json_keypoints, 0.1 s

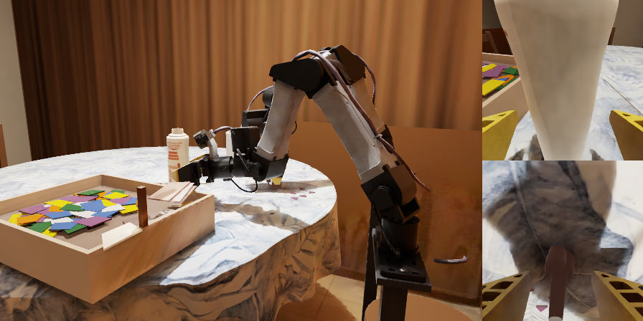R 306 -69 29, -6 1 -100, 12 -99 -1, 59. L 514 146 92, 99 9 -10, 9 -100 0, 94. Camera 87 989 326, 30 -93 -22, -95 -30 0
{"right": {"points": [312.3, -70.3, 149.3, 300.9, -30.4, 30.0, 310.5, -108.5, 29.0]}, "left": {"points": [394.9, 134.7, 104.1, 519.0, 88.9, 91.5, 508.6, 202.4, 91.8]}}

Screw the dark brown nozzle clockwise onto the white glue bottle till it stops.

{"right": {"points": [312.8, -65.8, 139.2, 304.0, -28.1, 18.8, 316.2, -106.7, 19.6]}, "left": {"points": [406.3, 136.9, 102.6, 530.1, 90.3, 89.9, 520.5, 203.9, 91.6]}}
